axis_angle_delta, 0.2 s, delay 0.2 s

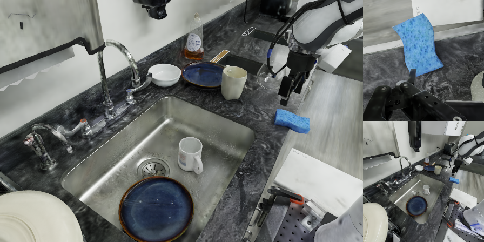R 287 -285 123, -10 -4 -99, 13 99 -6, 88. Camera 202 447 554, 43 -62 -65, -79 -60 5

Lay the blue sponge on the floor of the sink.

position: -1.0 -3.5 -3.0; rotation: 0.66 0.75 -0.06 3.9
